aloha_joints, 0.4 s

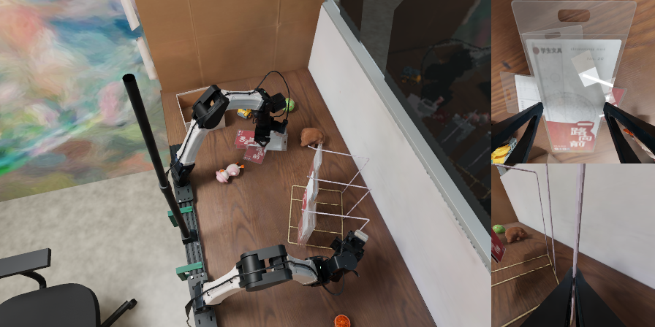R joints -4 126 72 42 -41 -7, 568 -175 148, 78 61 -16, 62 -79 -1, 3. L joints 17 121 91 -57 6 43, 394 359 58, 8 -7 -99, -43 -90 3, 82. Camera 101 -458 1240, 13 51 -85, 97 -24 0
[0.292, 2.117, 1.594, -1.003, 0.104, 0.753, 0.90, -0.065, 2.206, 1.253, 0.735, -0.723, -0.122, 0.03]

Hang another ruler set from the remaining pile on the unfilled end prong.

[0.257, 1.742, 1.288, -0.729, 0.342, 0.631, 0.79, -0.065, 2.206, 1.253, 0.735, -0.723, -0.122, 0.00]
